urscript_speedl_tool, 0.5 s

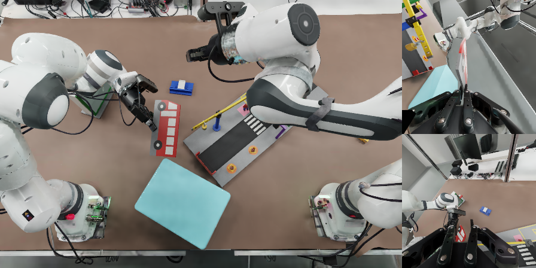R -20 567 439, -55 74 39, 81 37 45, 30. L -176 793 310, 61 -1 -79, -30 -93 -22, 3. Camera 1045, -1 94 34, 100 1 0

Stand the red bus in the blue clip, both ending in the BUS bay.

speedl(in_tool([0.000, 0.000, -0.001, 0.00, 0.00, 0.00]), a=5) # right
rq_move(164) # right
speedl(in_tool([0.114, 0.016, -0.047, 0.04, 0.33, 0.32]), a=5) # left
rq_move(254) # left
